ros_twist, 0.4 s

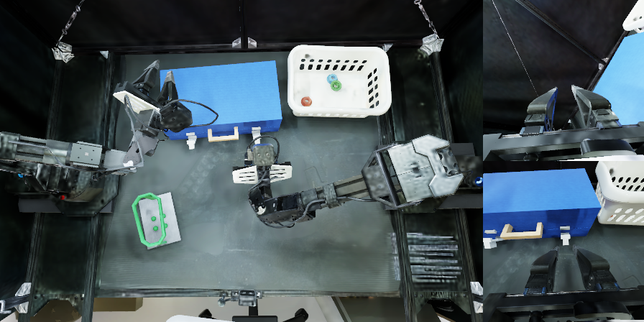R 79 -37 57, 85 6 -52, 7 -100 -1, 29. L 197 175 283, 96 -26 -8, -21 -52 -82, 30. Camera -136 -5 860, 22 2 -98, -1 -100 -2

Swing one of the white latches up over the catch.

right_twist: {linear: {x: 0.024, y: 0.004, z: -0.014}, angular: {x: 0.00, y: 0.00, z: 0.00}}
right_gripper: {position: 0.028}
left_twist: {linear: {x: 0.000, y: 0.000, z: 0.000}, angular: {x: 0.00, y: 0.00, z: 0.00}}
left_gripper: {position: 0.030}
